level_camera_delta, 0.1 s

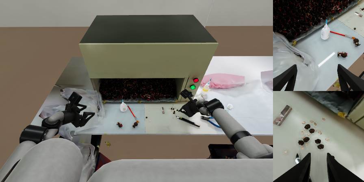R 279 673 489, -35 82 45, 80 1 60, 25. L -239 544 389, 53 53 66, 77 2 -64, 63. Base. Camera 717, 0 72 69, 100 1 0

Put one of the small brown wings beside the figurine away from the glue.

R510500504500501500499 L500500500500500500501
